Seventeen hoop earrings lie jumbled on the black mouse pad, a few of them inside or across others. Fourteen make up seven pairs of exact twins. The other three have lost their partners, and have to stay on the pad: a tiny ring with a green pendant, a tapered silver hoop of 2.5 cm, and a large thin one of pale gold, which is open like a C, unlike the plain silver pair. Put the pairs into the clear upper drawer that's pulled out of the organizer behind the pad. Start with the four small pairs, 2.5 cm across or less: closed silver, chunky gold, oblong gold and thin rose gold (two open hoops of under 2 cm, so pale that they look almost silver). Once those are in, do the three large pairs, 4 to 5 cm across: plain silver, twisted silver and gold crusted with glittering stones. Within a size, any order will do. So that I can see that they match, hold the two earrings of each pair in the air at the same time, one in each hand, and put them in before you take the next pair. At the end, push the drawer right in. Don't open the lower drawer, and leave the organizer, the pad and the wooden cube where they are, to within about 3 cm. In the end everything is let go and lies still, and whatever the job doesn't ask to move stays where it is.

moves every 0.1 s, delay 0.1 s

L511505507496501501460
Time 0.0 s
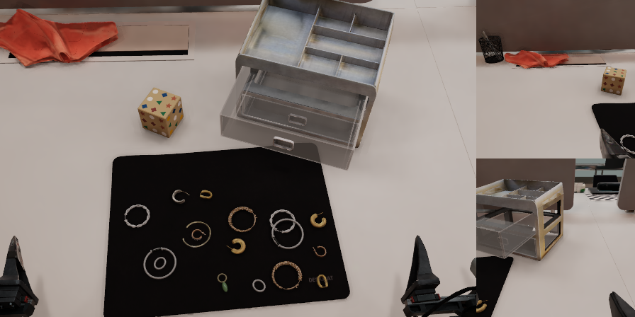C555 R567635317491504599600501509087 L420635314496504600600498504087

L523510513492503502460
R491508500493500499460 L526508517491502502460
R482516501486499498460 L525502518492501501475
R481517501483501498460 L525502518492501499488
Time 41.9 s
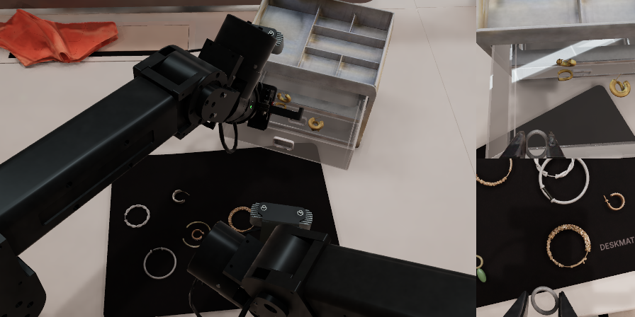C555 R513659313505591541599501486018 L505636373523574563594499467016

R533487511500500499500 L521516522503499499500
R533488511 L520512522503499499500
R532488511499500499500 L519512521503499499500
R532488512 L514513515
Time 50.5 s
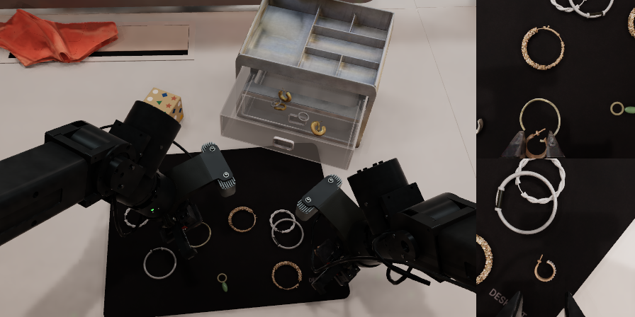C555 R534668327471591530572501569026 L483660335539590518541500409016

R500504498 L498497501
R500504498 L498497502
R501503498 L498498502
R501502499 L499499501
hold
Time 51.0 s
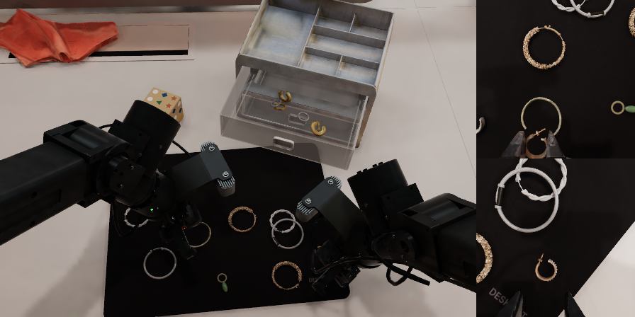C555 R534668326470591529572502569026 L483659335539590519541501409016

hold
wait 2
R496507505
R492515511501499500500
R493516510
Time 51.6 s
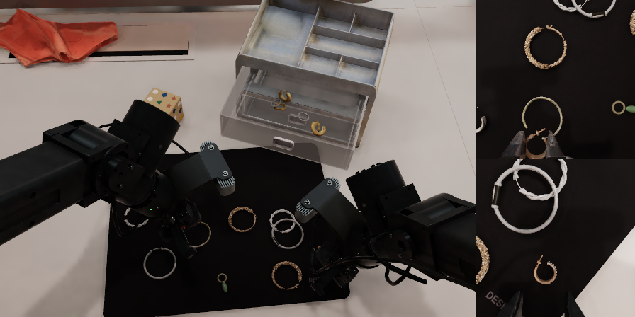C555 R533671327471591528572502569026 L483659336539590519542501409016

R496512506
R499508501
R501508497
R503509494498500498490
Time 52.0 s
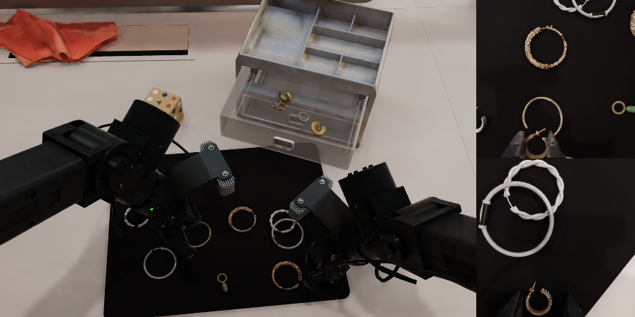C555 R531673330469590532572501570026 L483659336539590519542501409016

R504510492497500498490
R503509491496500498489
R503508491496500498493
R502504492496500498494
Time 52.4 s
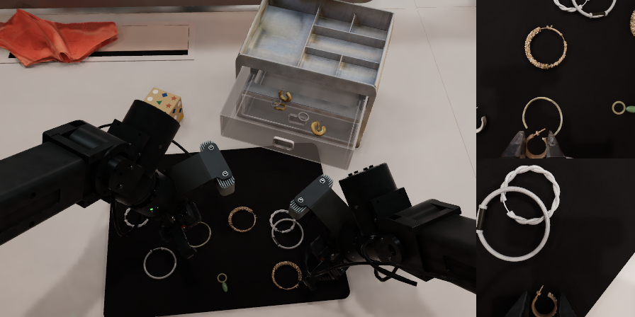C555 R531673331469589533572499569016 L483659336539590519542501409016

R502501492496500498494
R502490492495500498494 L508483510501494497500
R502478493496500498504 L517466520502487494500
R501464497 L522463525502484493500
